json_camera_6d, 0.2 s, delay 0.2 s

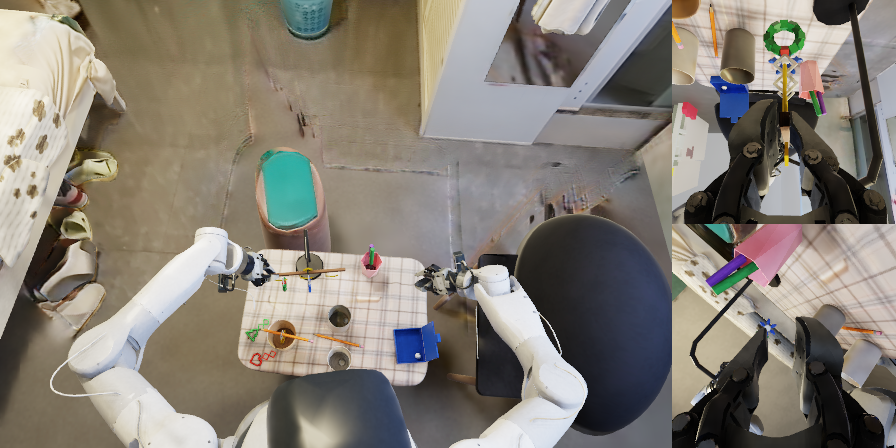R 251 165 1324, -69 -1 72, 24 94 25, 19. L -184 147 1238, 49 33 81, -8 -90 42, 8. Camera 1433, 2 -42 -91
{"right": {"position": [0.251, 0.165, 1.324], "rotation": [0.679, -0.345, 0.648, 0.240, 0.939, 0.248], "gripper": 0.019}, "left": {"position": [-0.184, 0.147, 1.238], "rotation": [-0.871, 0.269, 0.412, -0.081, -0.904, 0.420], "gripper": 0.008}}

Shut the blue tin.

{"right": {"position": [0.263, 0.171, 1.322], "rotation": [0.621, -0.467, 0.629, 0.380, 0.882, 0.280], "gripper": 0.015}, "left": {"position": [-0.184, 0.146, 1.238], "rotation": [-0.871, 0.269, 0.412, -0.081, -0.904, 0.420], "gripper": 0.000}}
